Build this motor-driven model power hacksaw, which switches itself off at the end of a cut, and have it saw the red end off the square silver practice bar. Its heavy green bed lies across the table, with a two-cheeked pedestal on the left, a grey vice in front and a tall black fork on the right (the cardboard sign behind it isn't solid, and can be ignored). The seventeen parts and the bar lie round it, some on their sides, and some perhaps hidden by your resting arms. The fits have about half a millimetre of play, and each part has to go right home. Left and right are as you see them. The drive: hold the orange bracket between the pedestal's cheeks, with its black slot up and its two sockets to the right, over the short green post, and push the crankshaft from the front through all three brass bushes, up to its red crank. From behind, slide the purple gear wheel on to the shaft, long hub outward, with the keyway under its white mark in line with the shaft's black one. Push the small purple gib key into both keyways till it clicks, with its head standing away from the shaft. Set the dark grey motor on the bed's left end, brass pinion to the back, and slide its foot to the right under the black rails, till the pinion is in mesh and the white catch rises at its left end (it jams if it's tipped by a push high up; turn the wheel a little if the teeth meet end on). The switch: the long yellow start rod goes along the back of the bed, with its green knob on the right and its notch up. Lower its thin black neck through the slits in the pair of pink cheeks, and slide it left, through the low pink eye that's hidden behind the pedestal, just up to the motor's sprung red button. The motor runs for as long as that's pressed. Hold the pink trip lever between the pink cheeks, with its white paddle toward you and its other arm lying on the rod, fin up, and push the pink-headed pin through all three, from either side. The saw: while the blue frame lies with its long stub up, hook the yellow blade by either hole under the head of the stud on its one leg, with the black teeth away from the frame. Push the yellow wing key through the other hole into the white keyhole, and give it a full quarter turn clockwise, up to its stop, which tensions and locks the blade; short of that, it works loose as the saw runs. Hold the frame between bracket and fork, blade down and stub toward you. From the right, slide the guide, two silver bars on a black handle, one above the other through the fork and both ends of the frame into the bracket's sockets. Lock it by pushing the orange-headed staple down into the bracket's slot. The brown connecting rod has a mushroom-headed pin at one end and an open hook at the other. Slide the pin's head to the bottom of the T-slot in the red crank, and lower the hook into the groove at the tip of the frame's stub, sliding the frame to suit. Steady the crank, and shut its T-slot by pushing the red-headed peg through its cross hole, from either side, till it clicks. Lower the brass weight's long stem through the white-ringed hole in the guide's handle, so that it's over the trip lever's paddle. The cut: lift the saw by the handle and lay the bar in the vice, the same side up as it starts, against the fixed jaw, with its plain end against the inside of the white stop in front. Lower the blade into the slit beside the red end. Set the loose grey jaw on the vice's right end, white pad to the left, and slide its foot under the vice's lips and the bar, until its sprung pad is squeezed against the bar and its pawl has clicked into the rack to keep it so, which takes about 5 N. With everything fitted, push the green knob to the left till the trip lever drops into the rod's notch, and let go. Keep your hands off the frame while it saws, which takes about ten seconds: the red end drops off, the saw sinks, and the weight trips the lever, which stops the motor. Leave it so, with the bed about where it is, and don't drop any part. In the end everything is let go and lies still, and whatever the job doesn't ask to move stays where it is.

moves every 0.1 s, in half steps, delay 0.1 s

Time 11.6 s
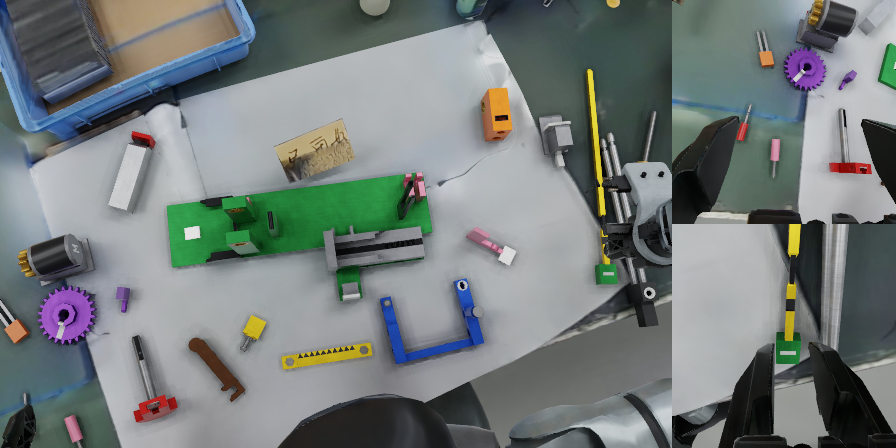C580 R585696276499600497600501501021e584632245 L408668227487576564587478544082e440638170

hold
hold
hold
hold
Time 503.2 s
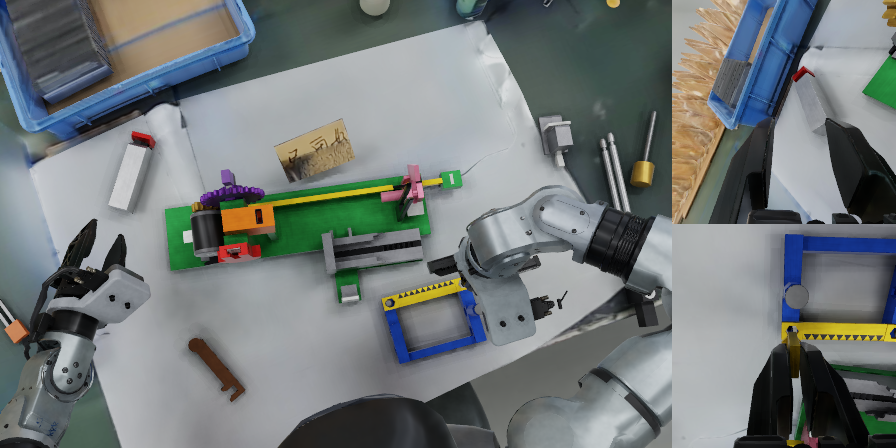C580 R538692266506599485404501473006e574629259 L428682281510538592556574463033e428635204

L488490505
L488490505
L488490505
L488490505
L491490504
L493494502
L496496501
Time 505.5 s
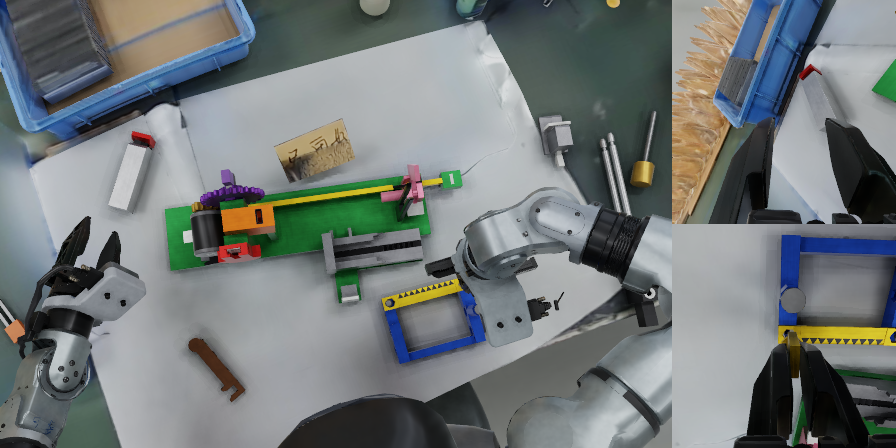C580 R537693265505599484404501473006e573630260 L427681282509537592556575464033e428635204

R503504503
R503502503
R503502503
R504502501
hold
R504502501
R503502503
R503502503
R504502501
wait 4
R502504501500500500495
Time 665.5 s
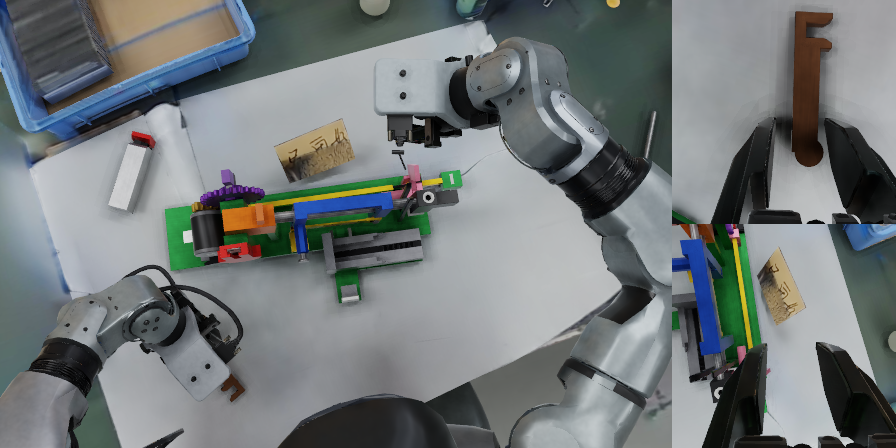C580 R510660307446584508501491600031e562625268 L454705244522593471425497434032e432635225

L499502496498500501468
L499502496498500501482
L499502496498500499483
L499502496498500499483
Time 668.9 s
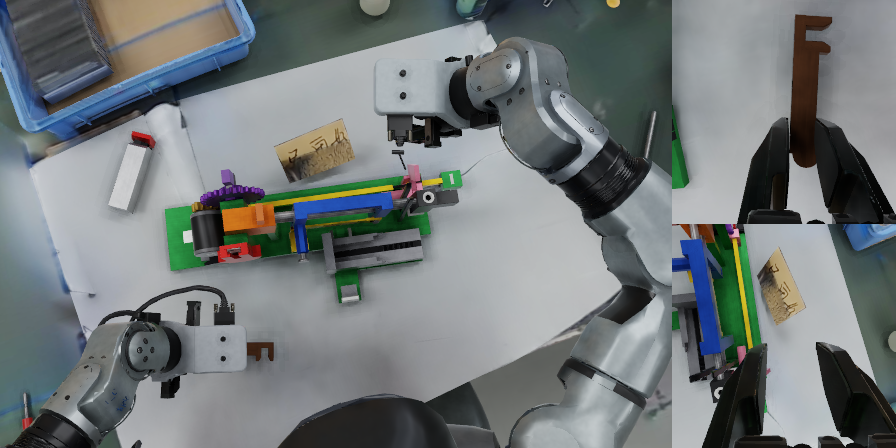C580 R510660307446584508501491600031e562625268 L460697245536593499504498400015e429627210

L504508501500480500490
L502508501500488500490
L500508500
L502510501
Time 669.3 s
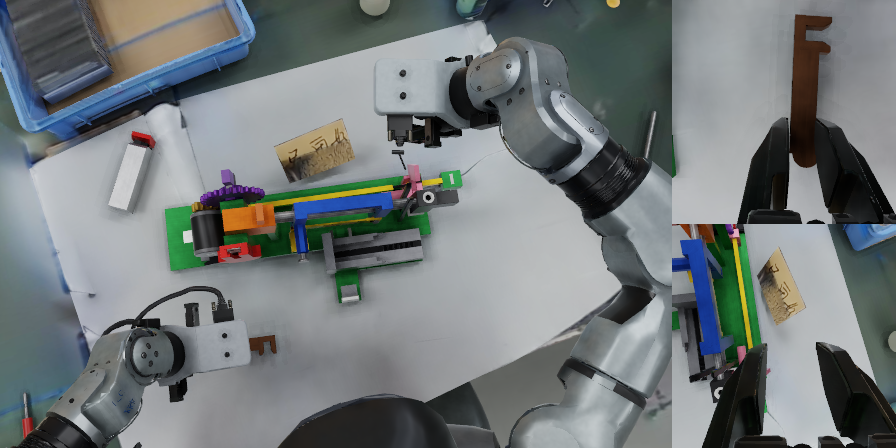C580 R510660307446584508501491600031e562625268 L460698246536593503515498401015e429628210

L499510502
L499508502
L499508502
L501508502
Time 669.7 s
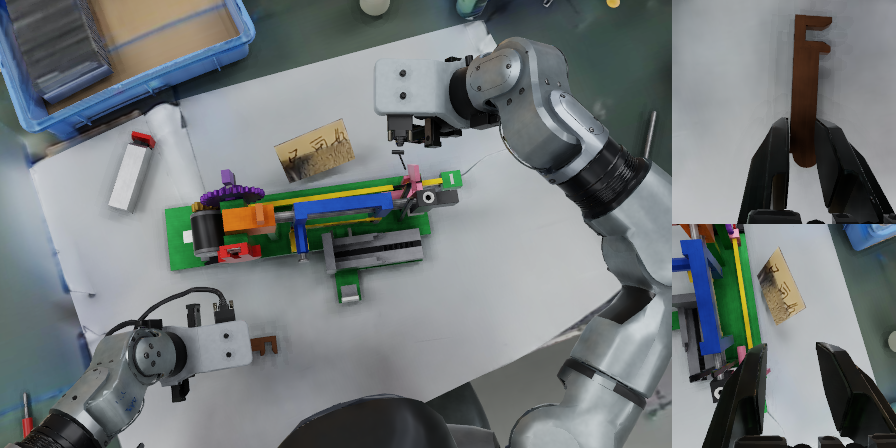C580 R510660307446584508501491600031e562625268 L460700245536593503515497401015e429628210

L499508502
L499508502
L499508502
L499506502
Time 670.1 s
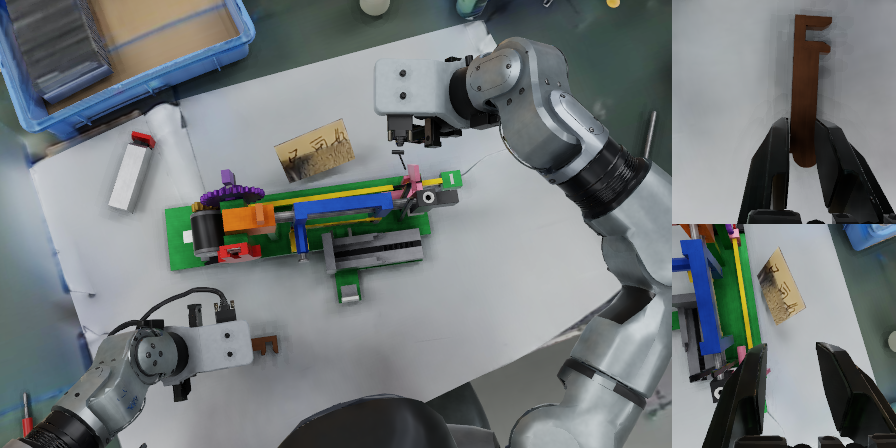C580 R510660307446584508501491600031e562625268 L461701245536593503515497401015e429629211

hold
hold
hold
hold
L499502502502500501490
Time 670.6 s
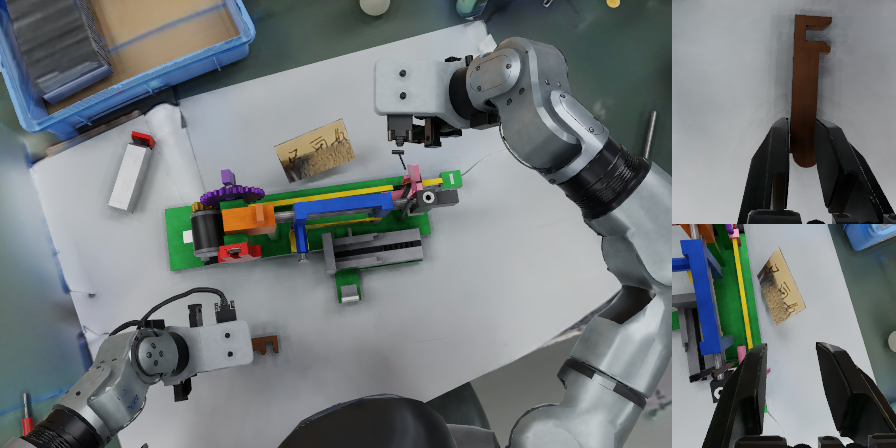C580 R510660307446584508501491600031e562625268 L461702245536593503515497401015e429629211

L501506502
L501508502
L501506502
L499506502500498500490
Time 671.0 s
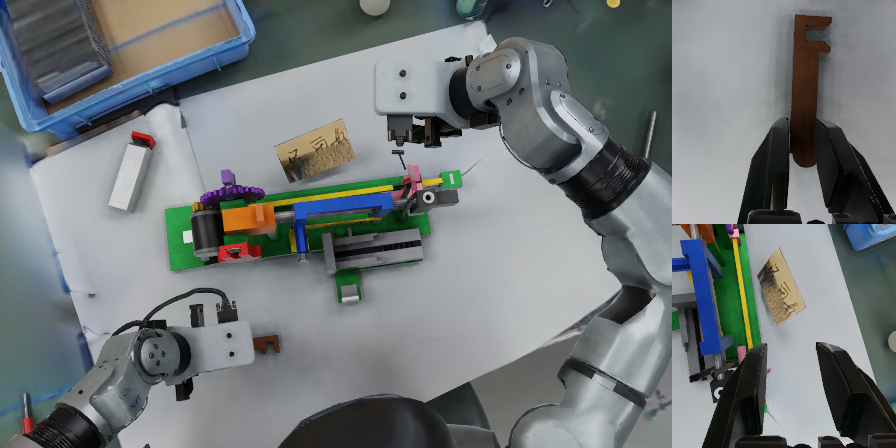C580 R510660307446584508501491600031e562625268 L461703246536593504516498401015e429630212

L501508502
L502508501
L502508501500498500490
hold
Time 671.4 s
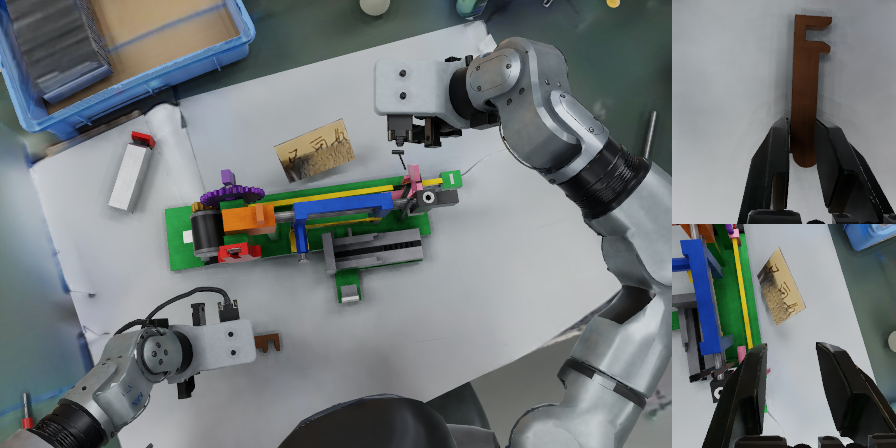C580 R510660307446584508501491600031e562625268 L461704246536593504515498401015e429630213

L500500500500500500490
L500500500
L500498500
hold
L500498500500500500515
L498498501500500500515
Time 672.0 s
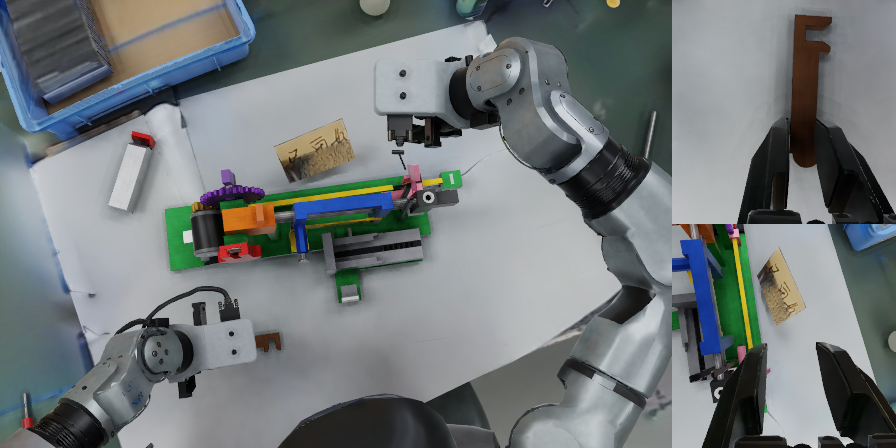C580 R510660307446584508501491600031e562625268 L461704246536593504515499401016e429630213

L498498501500500500512
hold
hold
hold
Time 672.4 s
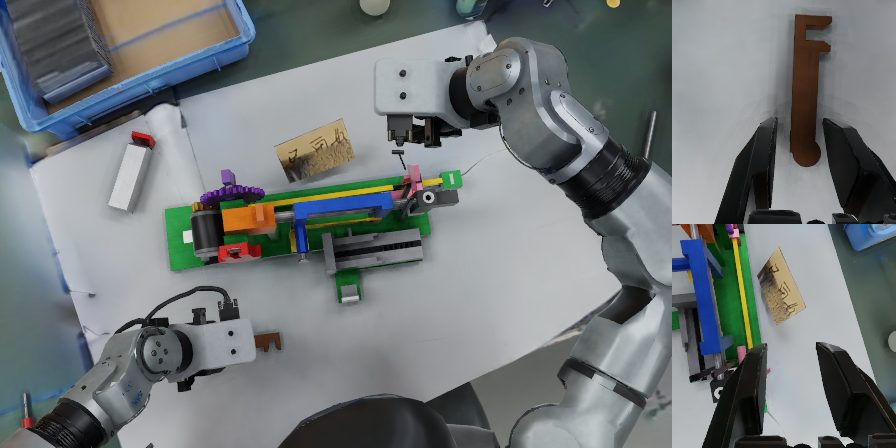C580 R510660307446584508501491600031e561625268 L461704246536593504515499401029e429630213

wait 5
R493476490 L498482499
R485454479498500501500 L494466498
R481458472497498503500 L492464498499498502500
R481478472 L490472497499496502500
R481492472497498503500 L488478497499496502500
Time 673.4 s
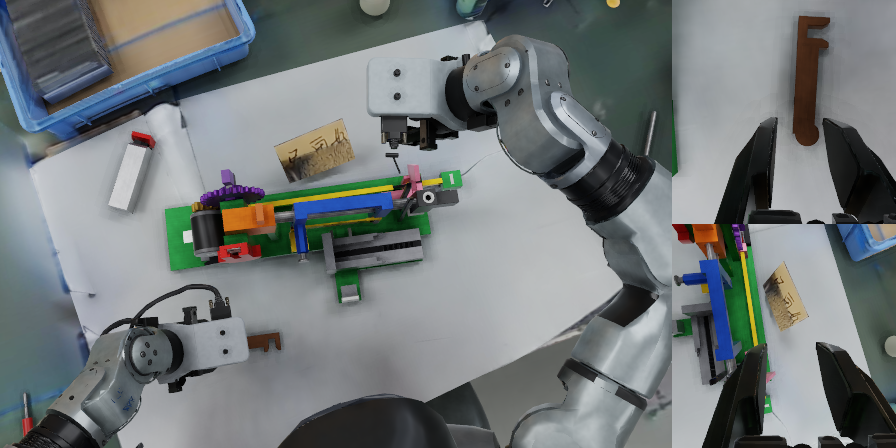C580 R507655303445583507501492600031e561623267 L459698247535594506517500401029e429628209

R479492473499498504500 L488478497499496502500
R479490473498498506500 L488478499497496503500
R479490471 L488478499497496503500
R485492479 L492484498
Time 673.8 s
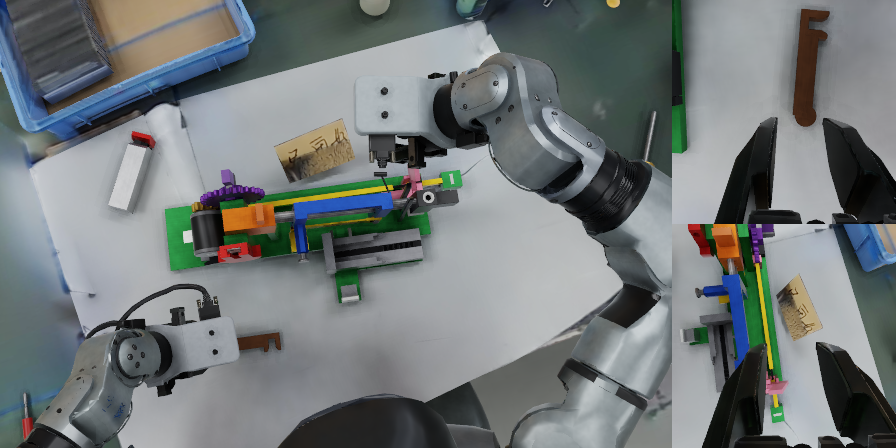C580 R504654299443582506500493600031e561622267 L456695247533594506520500402029e429627206

R485498479499498504500 L490490497499494504500
R481502478 L486494498498492506500
R479504473499496504500 L480494498498490506500
R479506473499498504500 L480496498496490505500
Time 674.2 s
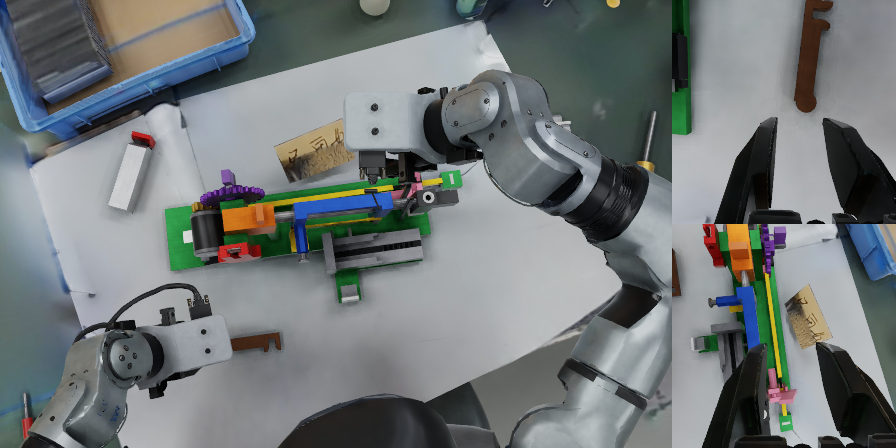C580 R501654295442581505499493600031e561623267 L454693246530595507523499403029e429626204

R481506474498498506500 L477496500498490506500
R479508471 L477494502498490508500
R479506471497498503500 L477494502498488508500
R479508471497498503500 L477496500498488508500
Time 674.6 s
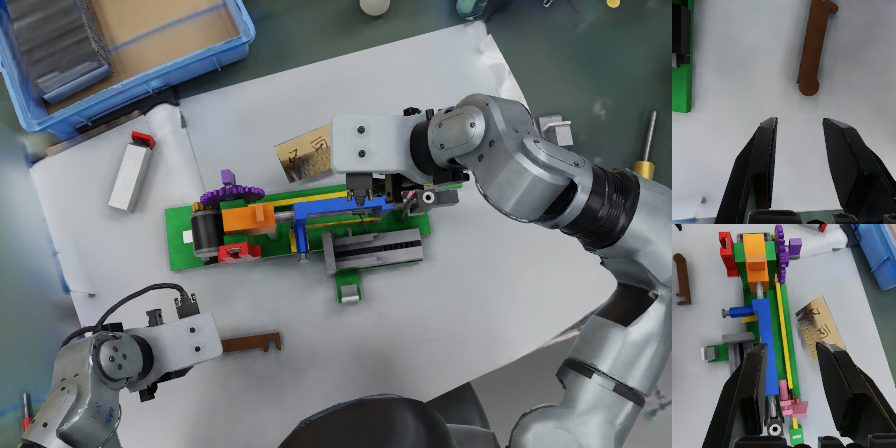C580 R497655290440580503497494600031e560625268 L450692246526596507530499405029e429626203

R481510474 L475498499498488506500
R481510474497498503500 L477498500498490506500
R482510474497498503500 L477498500498490506500
R482512474499498504500 L477498500498488506500
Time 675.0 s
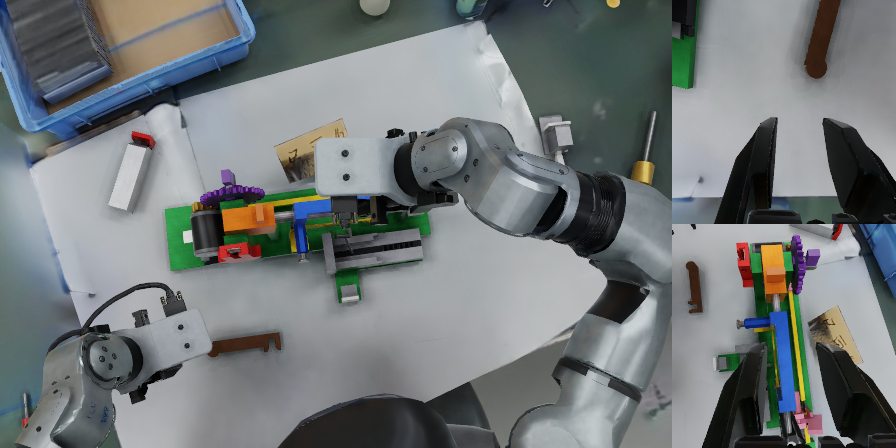C580 R494657285438579501496495600031e559627269 L447692245523597507536498407029e430625202

R481512474499498504500 L475498499498488508500
R481510472499496504500 L477498500498488508500
R488506482 L484498499498492506500
R488508484497498503500 L484500499499492504500
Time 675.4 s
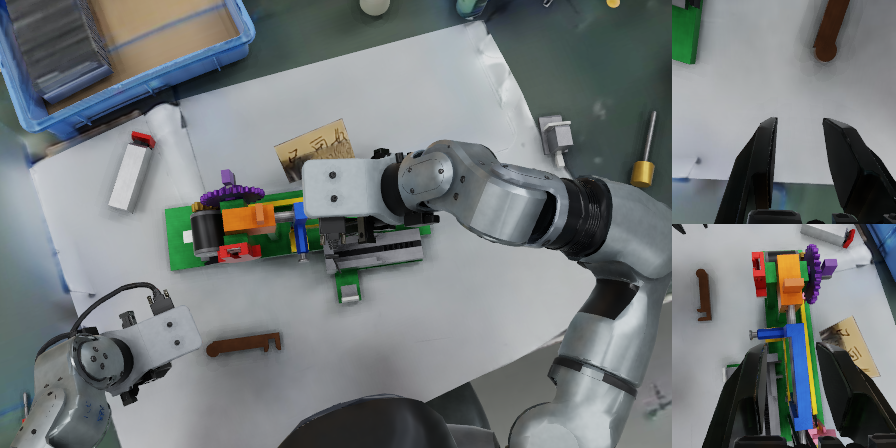C580 R491659281437578500495495600031e558629270 L443691245519598507541499409029e430625201

R485512481 L482500499499492504500
R482514476 L478500498498490506500
R482514474499498504500 L478500498498488506500
R484514475e496506501 L478500498498488506500
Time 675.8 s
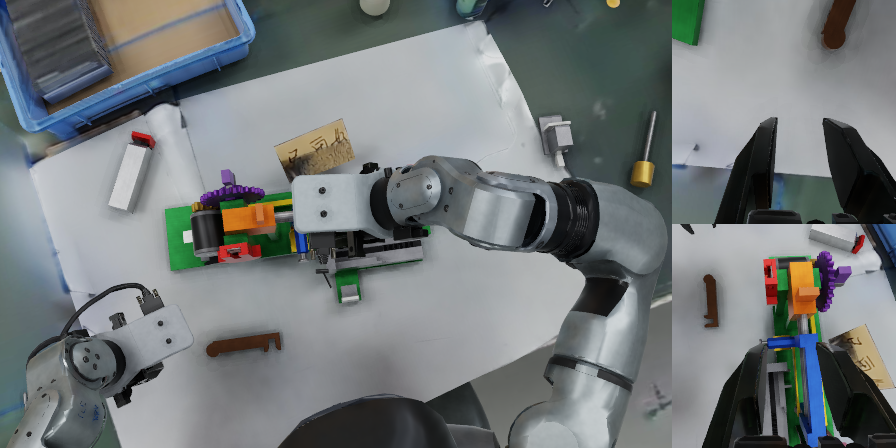C580 R488661278436577499494496600031e556631270 L441691245517598507546499411029e430625201

R484514475497498503500e498504501 L478500498498488506500
R481516472 L478498498498488506500
R487512480 L484498499499492504500
R489514480498498501500 L484500499499492504500
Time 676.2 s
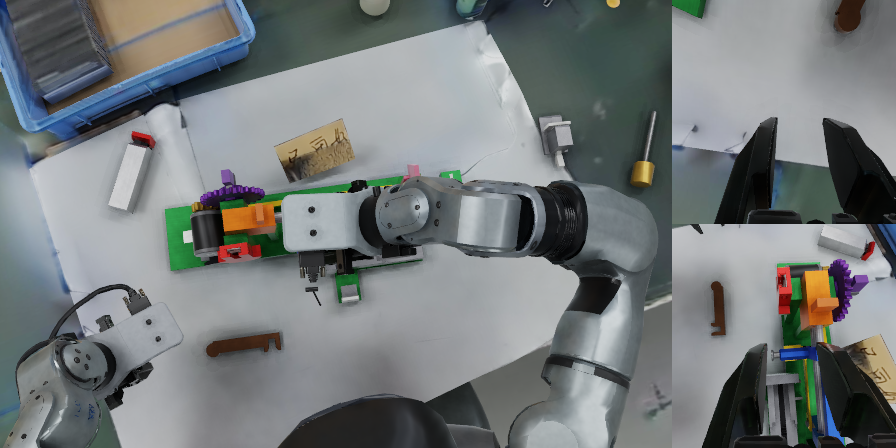C580 R485663274434575498493497600031e555633271 L437691244513599507552499414029e430625200

R489518480 L484500497497490503500
R484520475497498503500 L480500496496488505500
R485518473 L480500496496488505500
R484518475497498503500e494510500 L480500496498488506500
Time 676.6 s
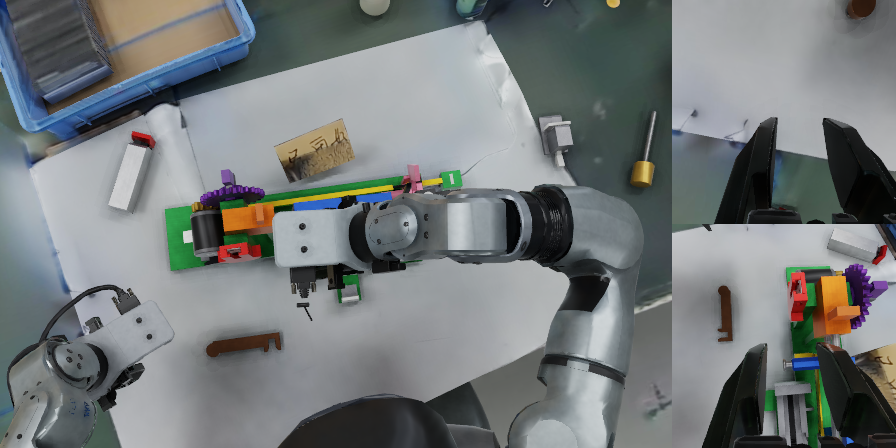C580 R483665271433575497493497600031e553635271 L434691243511599506556499417029e430625200

R481516474e491508502 L480500496499488504500
R483522472497496503500 L480500496499488504500
R481520472 L480500496497486503500
R483520472 L481500494497486503500
